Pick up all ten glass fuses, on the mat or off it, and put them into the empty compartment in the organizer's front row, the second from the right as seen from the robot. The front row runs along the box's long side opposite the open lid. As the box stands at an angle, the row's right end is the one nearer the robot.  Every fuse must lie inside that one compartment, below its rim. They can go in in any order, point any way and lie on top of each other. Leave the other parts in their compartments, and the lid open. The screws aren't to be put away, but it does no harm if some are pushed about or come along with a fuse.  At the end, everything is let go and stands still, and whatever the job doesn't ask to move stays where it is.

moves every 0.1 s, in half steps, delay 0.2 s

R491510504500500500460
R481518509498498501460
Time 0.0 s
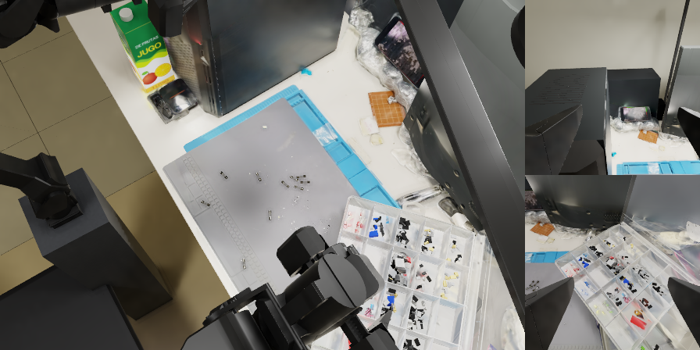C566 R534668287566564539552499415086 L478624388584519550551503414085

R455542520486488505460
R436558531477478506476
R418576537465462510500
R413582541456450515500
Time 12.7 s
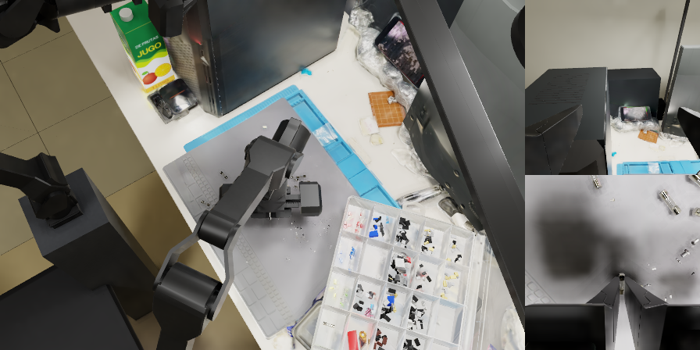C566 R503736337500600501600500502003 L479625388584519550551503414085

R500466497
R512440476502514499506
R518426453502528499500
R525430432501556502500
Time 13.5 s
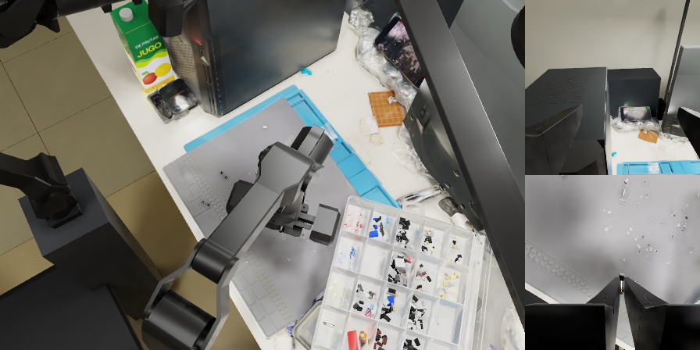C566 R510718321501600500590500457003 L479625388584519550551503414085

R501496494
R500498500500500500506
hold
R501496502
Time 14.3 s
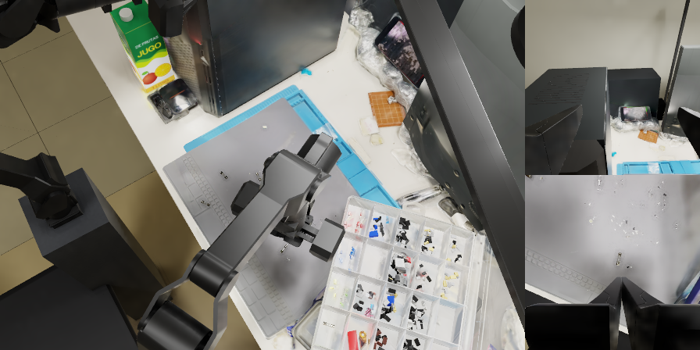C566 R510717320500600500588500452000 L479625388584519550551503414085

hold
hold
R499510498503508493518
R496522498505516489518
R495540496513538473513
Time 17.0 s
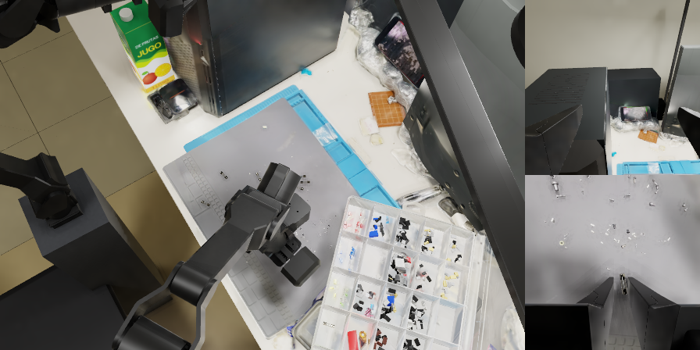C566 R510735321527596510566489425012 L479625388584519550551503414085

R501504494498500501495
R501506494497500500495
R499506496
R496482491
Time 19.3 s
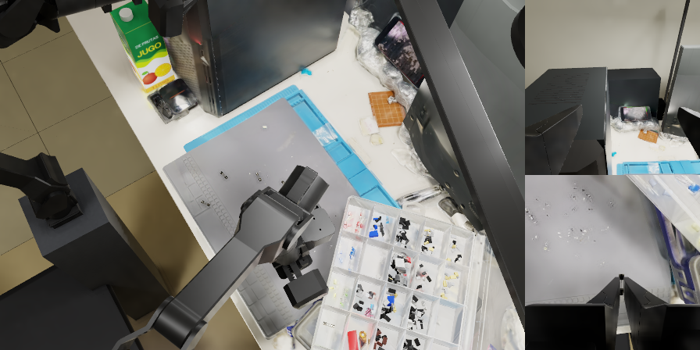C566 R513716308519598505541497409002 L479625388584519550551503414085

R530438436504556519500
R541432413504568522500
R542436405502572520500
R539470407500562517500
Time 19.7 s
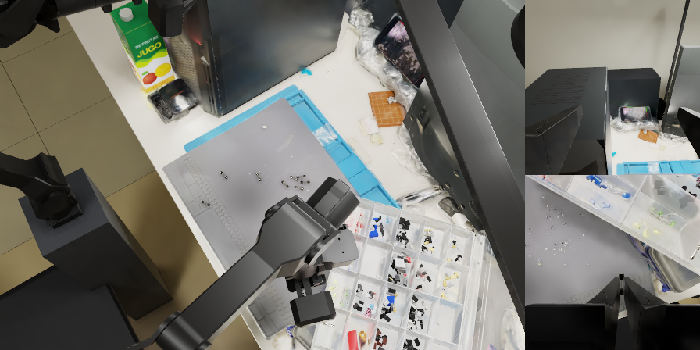C566 R519705297511599503509502400002 L479625388584519550551503414085

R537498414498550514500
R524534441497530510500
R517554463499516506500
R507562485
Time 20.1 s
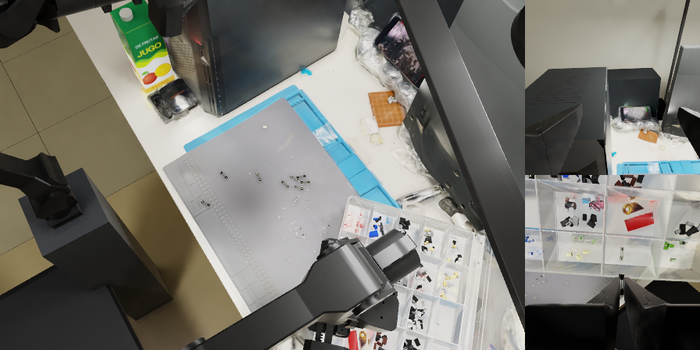C566 R526705279501600500472500404002 L479625388584519550551503414085

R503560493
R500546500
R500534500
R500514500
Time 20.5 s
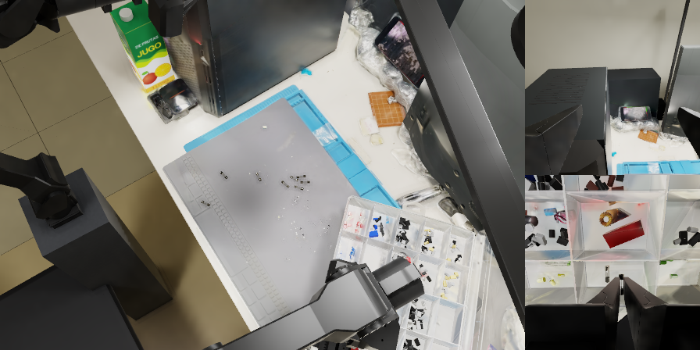C566 R527715278501600500471500404002 L479625388584519550551503414085

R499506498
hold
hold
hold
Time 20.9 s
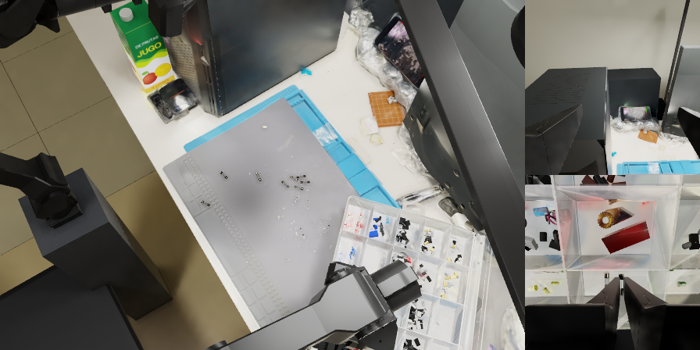C566 R527717278501600500471500404004 L479625388584519550551503414085

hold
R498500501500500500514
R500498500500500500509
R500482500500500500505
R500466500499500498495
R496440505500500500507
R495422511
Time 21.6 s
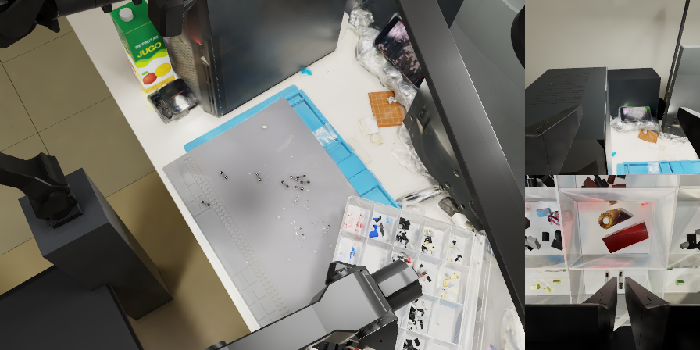C566 R527712278501600500471500404010 L479625388584519550551503414085

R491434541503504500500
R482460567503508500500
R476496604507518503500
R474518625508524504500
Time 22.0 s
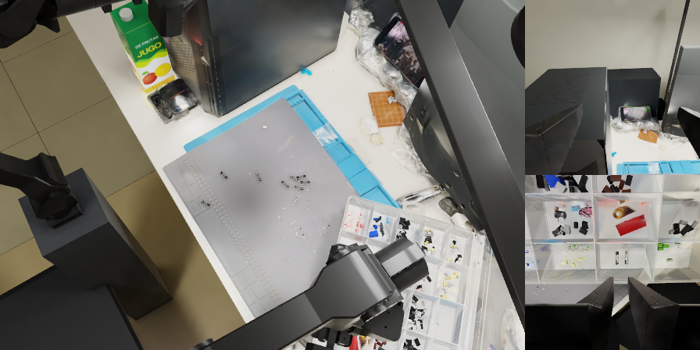C566 R525701286501600501469501405013 L479625388584519550551503414085

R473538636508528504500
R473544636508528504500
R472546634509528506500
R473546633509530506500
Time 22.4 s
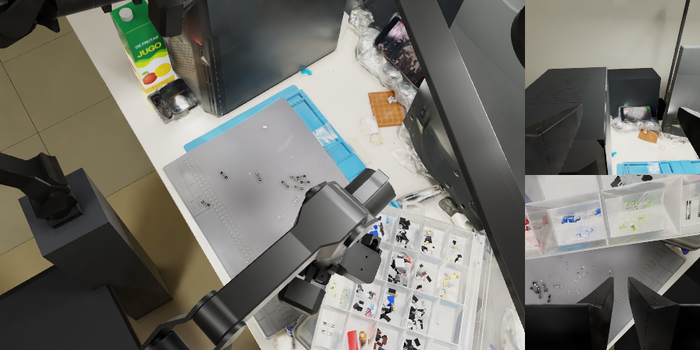C566 R520708311500600505453505412013 L479625388584519550551503414085

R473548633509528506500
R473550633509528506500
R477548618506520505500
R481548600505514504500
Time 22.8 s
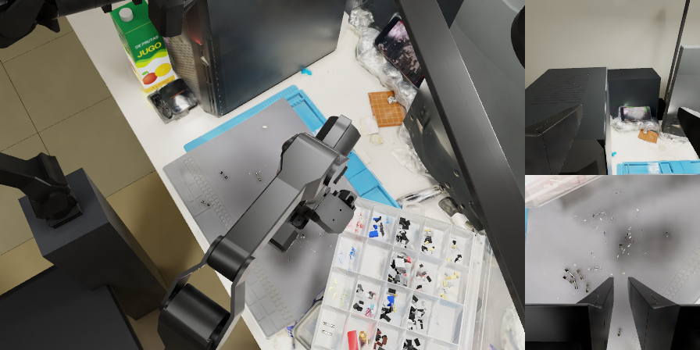C566 R514719341498599512435508425013 L479625388584519550551503414085

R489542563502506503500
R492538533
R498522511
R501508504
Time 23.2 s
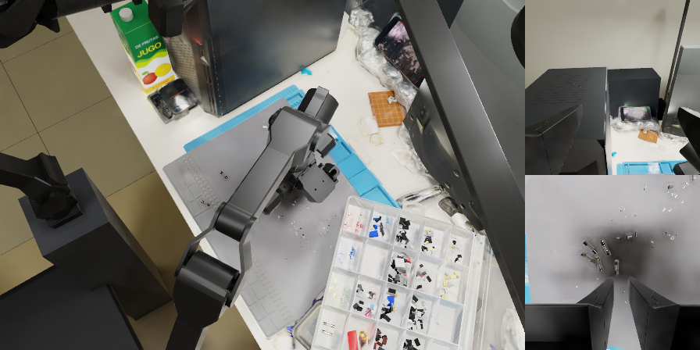C566 R512727352497599513431508428013 L479625388584519550551503414085

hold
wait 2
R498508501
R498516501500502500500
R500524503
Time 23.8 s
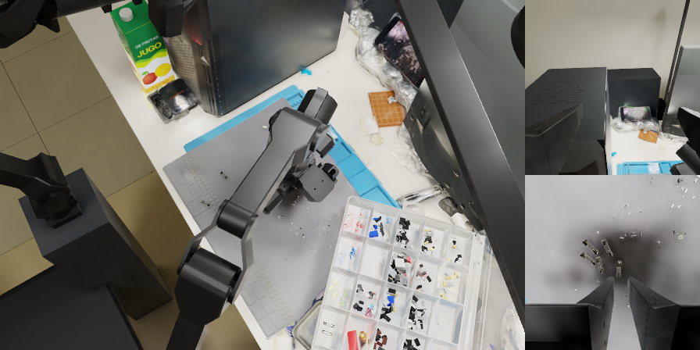C566 R512728352497599514431508428013 L479625388584519550551503414085

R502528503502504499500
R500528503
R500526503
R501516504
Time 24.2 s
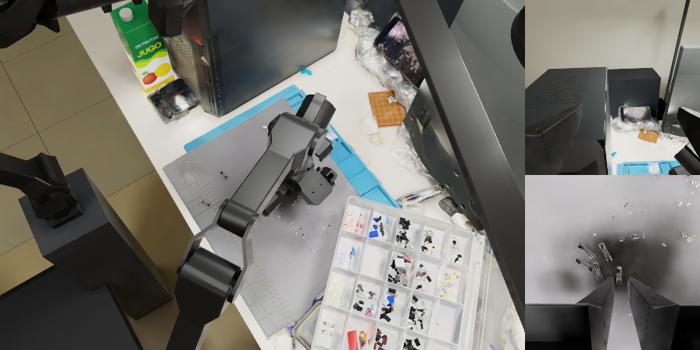C566 R512733353497599514430508429013 L479625388584519550551503414085

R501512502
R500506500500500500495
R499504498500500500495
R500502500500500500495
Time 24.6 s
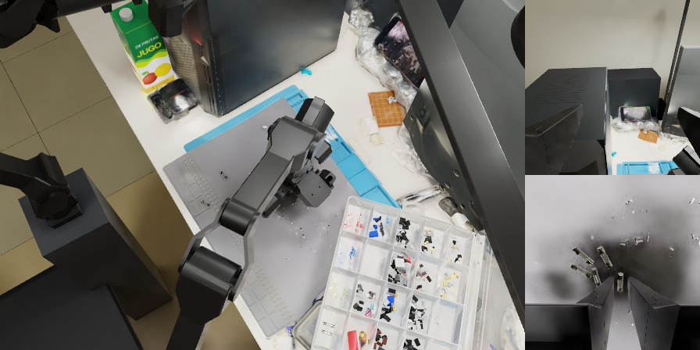C566 R512736353497599515430509429012 L479625388584519550551503414085

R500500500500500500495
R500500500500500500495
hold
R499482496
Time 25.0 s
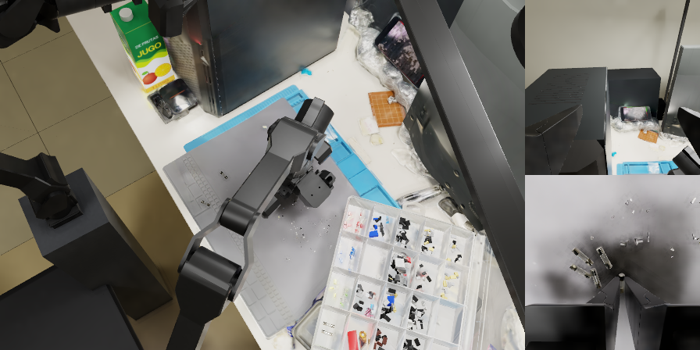C566 R512736353497599515430509429002 L479625388584519550551503414085

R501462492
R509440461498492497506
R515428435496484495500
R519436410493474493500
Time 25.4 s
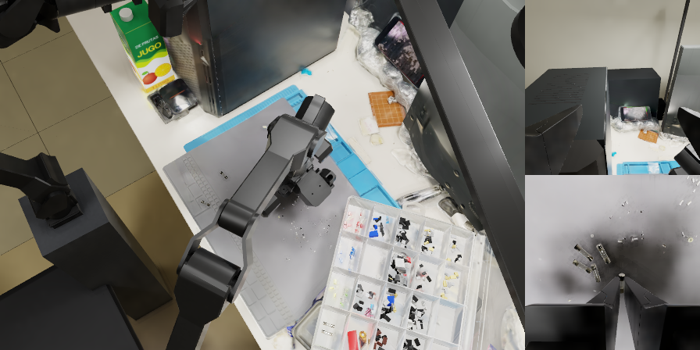C566 R512729351497599514431508428002 L479625388584519550551503414085

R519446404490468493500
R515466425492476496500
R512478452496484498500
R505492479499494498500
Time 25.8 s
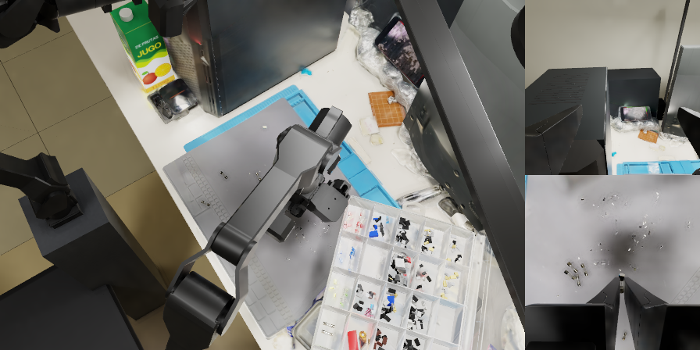C566 R516718334499600508446506416002 L479625388584519550551503414085

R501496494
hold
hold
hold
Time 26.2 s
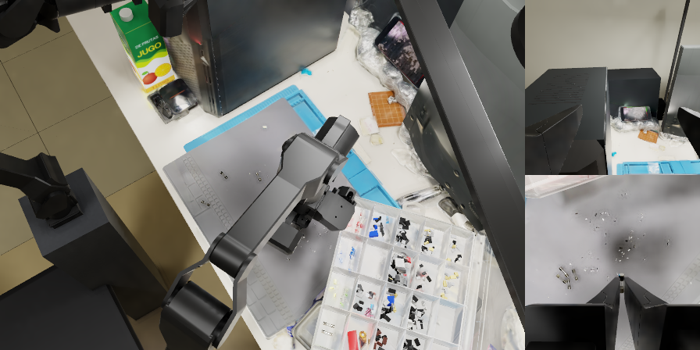C566 R516717331499600508448506415002 L479625388584519550551503414085

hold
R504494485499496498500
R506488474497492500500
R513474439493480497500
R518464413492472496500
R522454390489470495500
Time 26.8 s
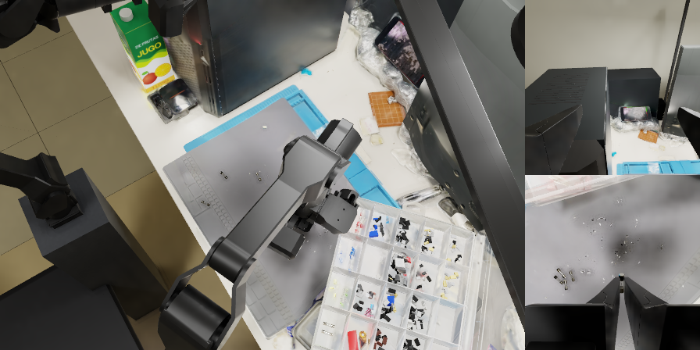C566 R518713323500600505456505410002 L479625388584519550551503414085

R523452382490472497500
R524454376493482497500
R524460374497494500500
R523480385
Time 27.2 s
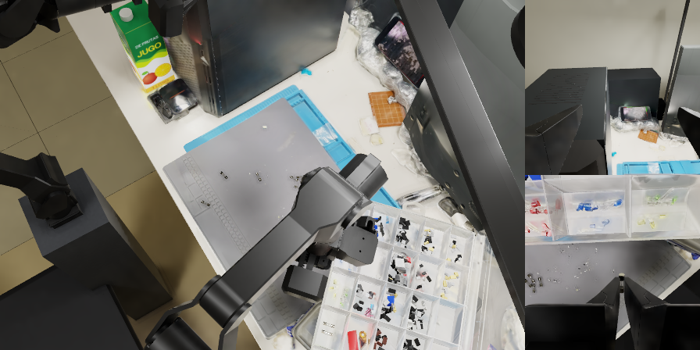C566 R522705303501600501471501404002 L479625388584519550551503414085

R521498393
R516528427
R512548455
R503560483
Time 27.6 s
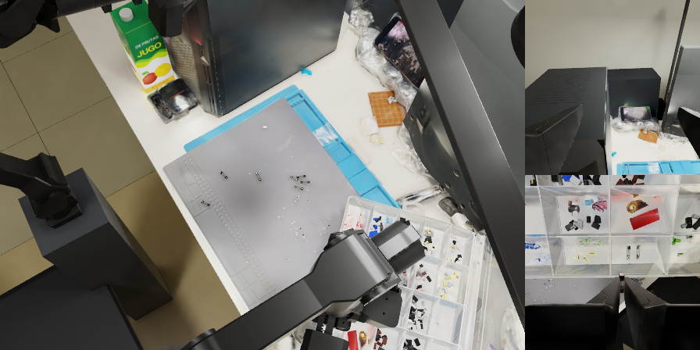C566 R527703281501600500471500404002 L479625388584519550551503414085

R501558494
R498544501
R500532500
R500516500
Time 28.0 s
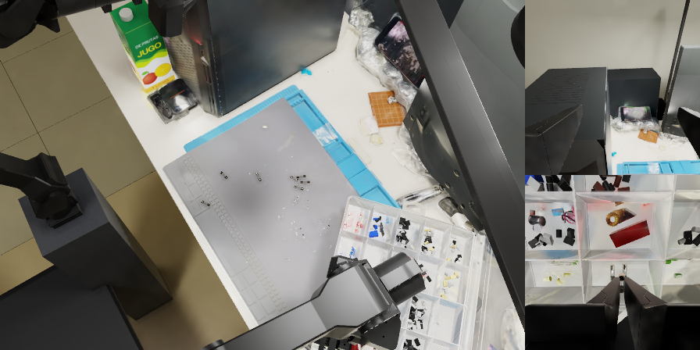C566 R527715279501600500471501404002 L479625388584519550551503414085

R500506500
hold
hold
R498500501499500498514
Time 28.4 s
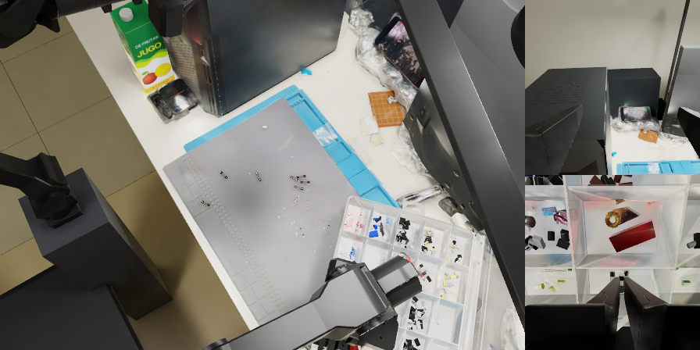C566 R527716279501600500471501404002 L479625388584519550551503414085

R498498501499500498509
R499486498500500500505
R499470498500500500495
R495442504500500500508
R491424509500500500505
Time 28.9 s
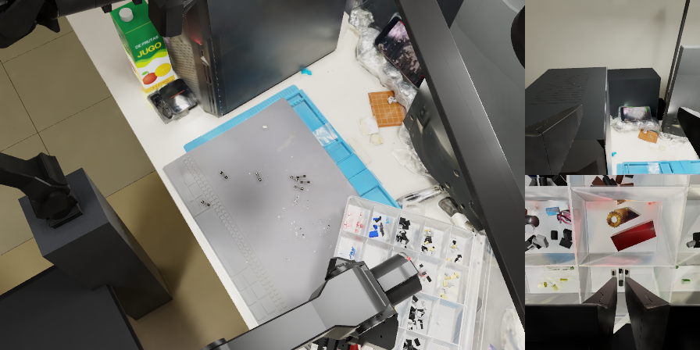C566 R527713279501600500470501404010 L479625388584519550551503414085

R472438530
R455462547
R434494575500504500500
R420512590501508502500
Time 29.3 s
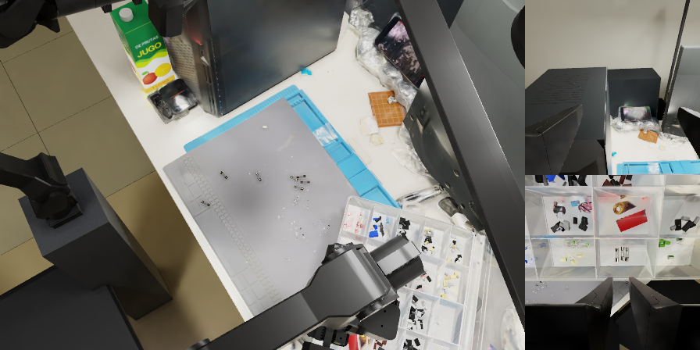C566 R521702287501600500470500404014 L479625388584519550551503414085

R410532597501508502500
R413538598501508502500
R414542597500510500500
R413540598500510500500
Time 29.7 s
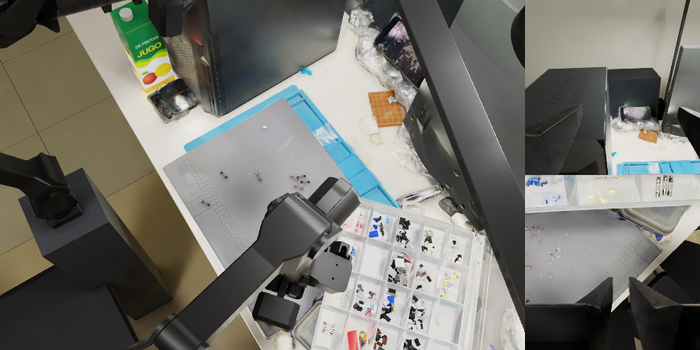C566 R506706304501600501466501406014 L479625388584519550551503414085

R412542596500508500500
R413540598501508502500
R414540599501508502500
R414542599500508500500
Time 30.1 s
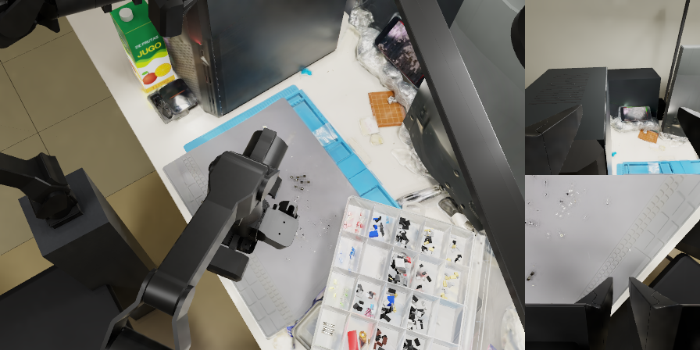C566 R486716326501600501460501408014 L479625388584519550551503414085

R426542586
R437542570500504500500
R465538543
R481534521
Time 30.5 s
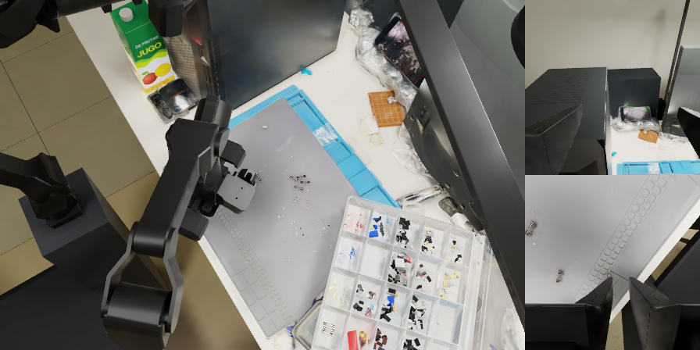C566 R474724340501600500457501410014 L479625388584519550551503414085

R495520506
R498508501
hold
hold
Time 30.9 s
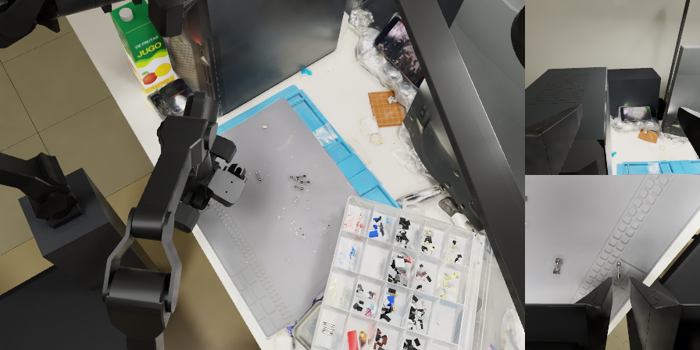C566 R471728343501600500457501410014 L479625388584519550551503414085

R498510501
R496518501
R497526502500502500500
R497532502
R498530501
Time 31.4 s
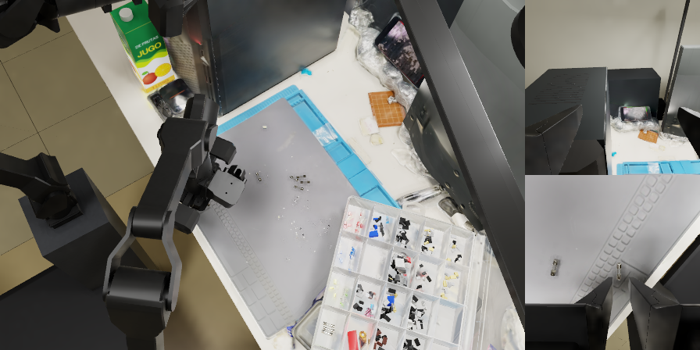C566 R471731343501600501456501410014 L479625388584519550551503414085

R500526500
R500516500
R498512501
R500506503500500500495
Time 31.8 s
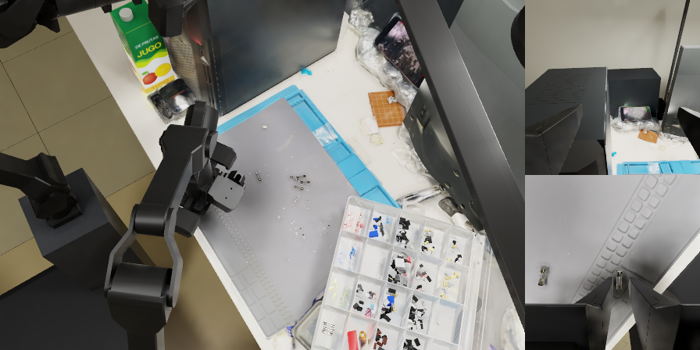C566 R471736343501600500456501410014 L479625388584519550551503414085

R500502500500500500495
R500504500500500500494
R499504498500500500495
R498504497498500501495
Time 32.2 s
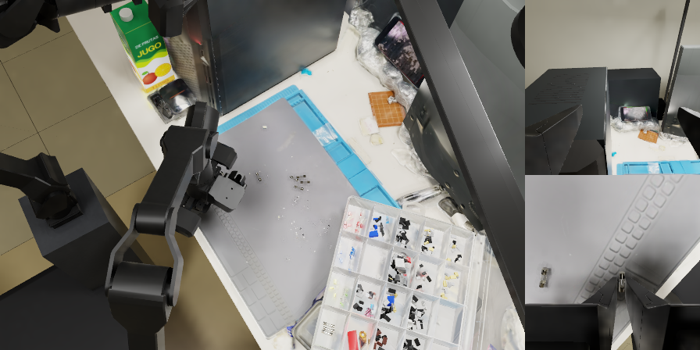C566 R471736344501600501456502410007 L479625388584519550551503414085

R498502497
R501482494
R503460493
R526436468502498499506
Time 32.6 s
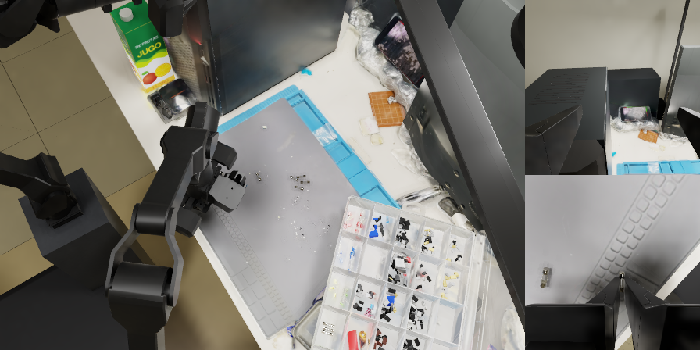C566 R471736343501600501456501410003 L479625388584519550551503414085

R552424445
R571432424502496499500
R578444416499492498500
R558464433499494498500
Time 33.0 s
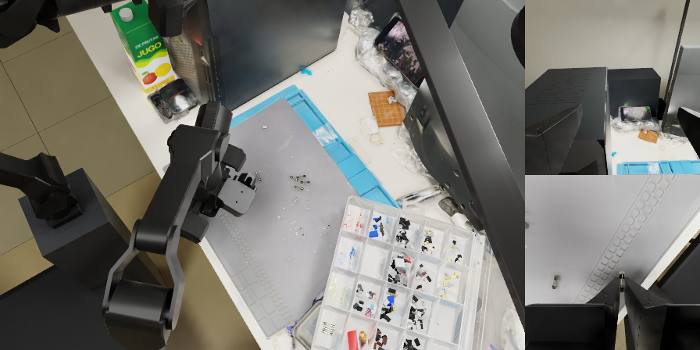C566 R481722332500600500457501410003 L479625388584519550551503414085

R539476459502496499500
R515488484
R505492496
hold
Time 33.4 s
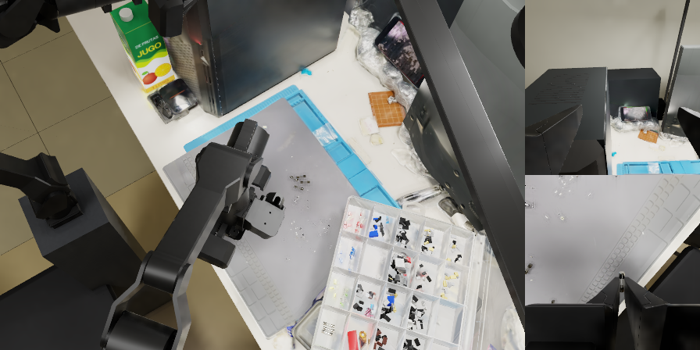C566 R489718324501600500460501408003 L479625388584519550551503414085

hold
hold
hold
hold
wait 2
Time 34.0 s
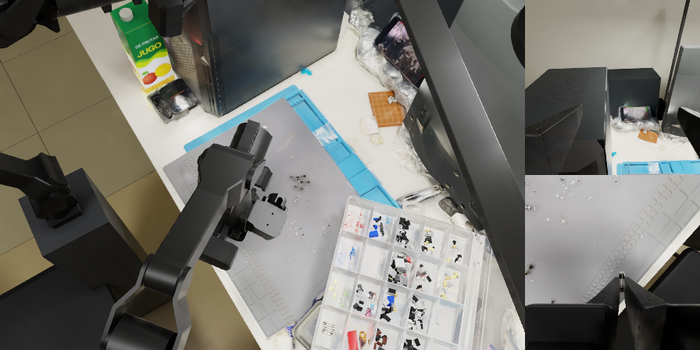C566 R489717324501600501460501408003 L479625388584519550551503414085

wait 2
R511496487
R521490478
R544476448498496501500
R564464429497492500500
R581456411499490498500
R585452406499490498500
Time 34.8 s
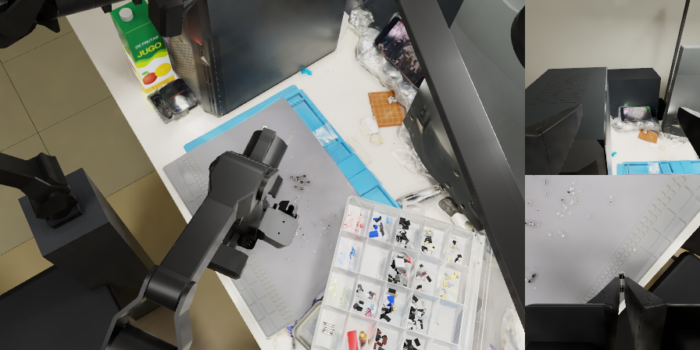C566 R497713315500600501462501408003 L479625388584519550551503414085

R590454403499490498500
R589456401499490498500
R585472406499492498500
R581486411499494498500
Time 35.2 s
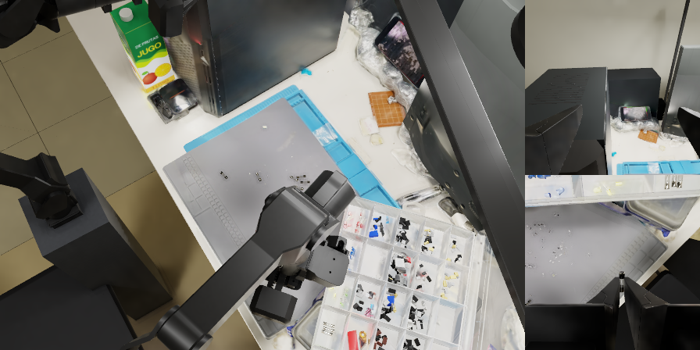C566 R516702294501600500468501405003 L479625388584519550551503414085

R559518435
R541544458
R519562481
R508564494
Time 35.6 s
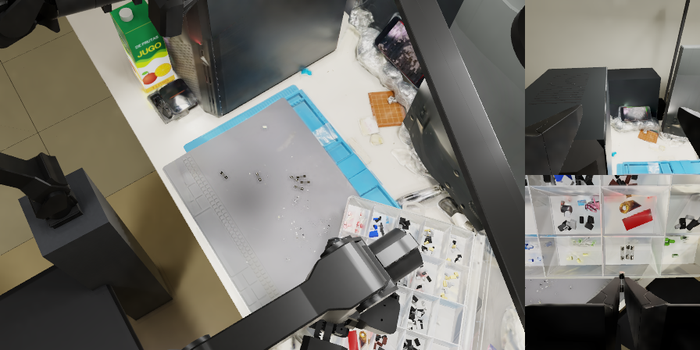C566 R527707282501600500470500405003 L479625388584519550551503414085

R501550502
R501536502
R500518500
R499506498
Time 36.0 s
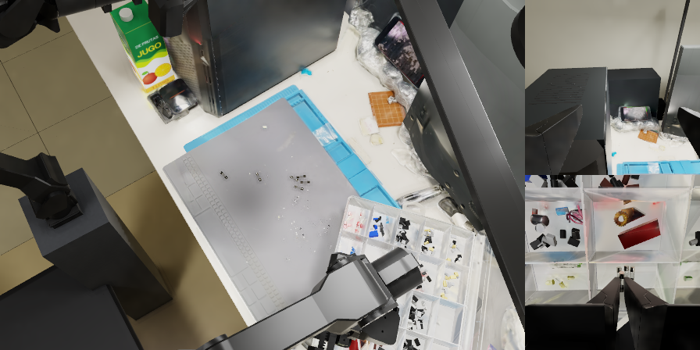C566 R528715281501600500471500404003 L479625388584519550551503414085

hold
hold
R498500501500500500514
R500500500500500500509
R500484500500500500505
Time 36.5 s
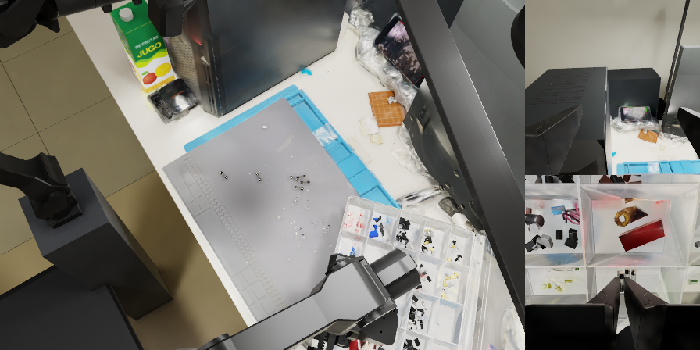C566 R528716281501600500471500404006 L479625388584519550551503414085

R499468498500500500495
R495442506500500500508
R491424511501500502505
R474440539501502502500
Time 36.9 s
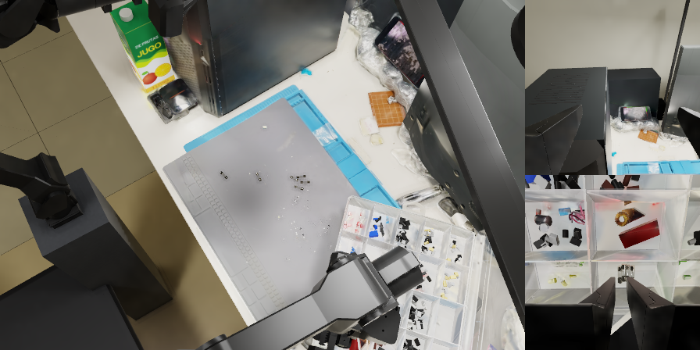C566 R527710281501600500471500404011 L479625388584519550551503414085

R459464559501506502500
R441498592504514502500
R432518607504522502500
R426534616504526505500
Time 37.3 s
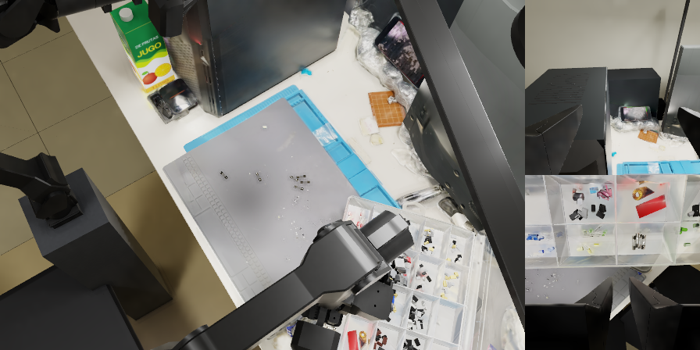C566 R518702296501600501464501407014 L479625388584519550551503414085

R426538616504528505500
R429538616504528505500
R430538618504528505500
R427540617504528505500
